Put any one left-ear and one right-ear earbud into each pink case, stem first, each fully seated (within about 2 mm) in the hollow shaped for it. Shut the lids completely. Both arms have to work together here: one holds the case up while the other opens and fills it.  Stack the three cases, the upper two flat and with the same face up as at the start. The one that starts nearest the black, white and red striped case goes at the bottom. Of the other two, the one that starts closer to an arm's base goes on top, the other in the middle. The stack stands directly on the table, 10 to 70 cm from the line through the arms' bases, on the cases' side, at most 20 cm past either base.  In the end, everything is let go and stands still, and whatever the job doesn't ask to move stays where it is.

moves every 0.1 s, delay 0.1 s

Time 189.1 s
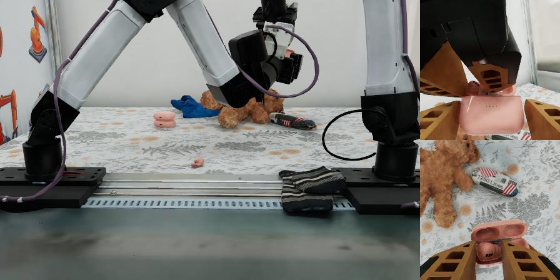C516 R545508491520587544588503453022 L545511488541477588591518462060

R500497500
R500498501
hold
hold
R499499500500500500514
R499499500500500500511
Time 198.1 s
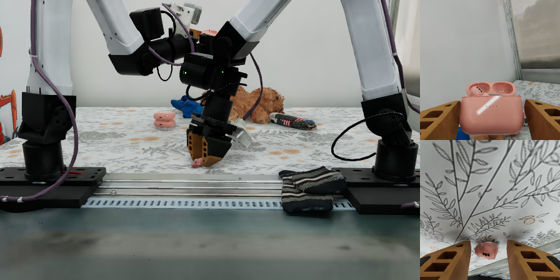C516 R496565431470594481556501417033 L500500499572480567570522432060

R500499501501501500483
R500499501501501500483
R500499501501501500491
R500499501500500500494
R500499500500500500494
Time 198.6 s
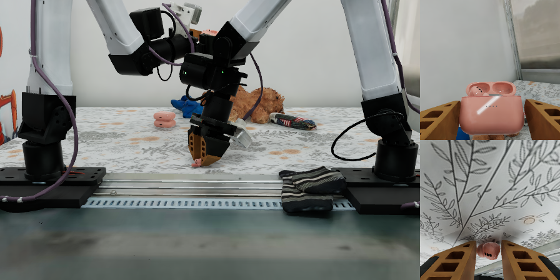C516 R496565431470594481555501417022 L500500499572480567570522432060

R500499500500500500494
R503485505503499500504 L501500499
R507471509506499500500 L502500499
R510459512508498500500 L502500498
R513448517510497501500 L501500498
R514445521511496502500 L501501497499499500490
R516448521510496502500 L501501496
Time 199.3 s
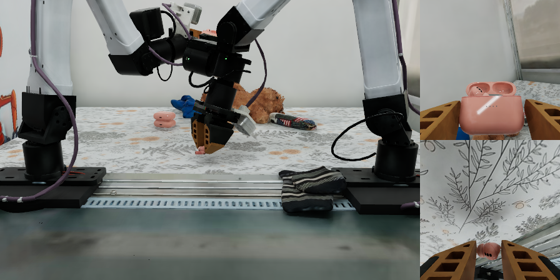C516 R498554434470594487556507418022 L500500499572480567570522432060

R520451523510497501500 L501501496499498500490
R522452523510496500500 L501502495
R521452523510496500500 L500502495499497500490
R521450524511496501500 L500502494500497500490
R522450524511496501500 L499502494500497500490
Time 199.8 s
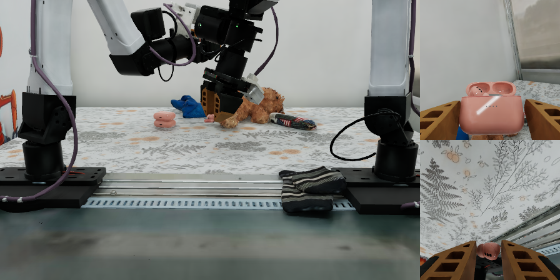C516 R504538442468595498557518420022 L501501499571481568570521432060

R523451523511496501500 L499501494500497500490
R523451524512496500500 L498499494501496499490
R524450524512496500500 L498498493501496499490
R524451523512496500500 L498497493502496499490
R524451524512496500500 L497496493502496499490
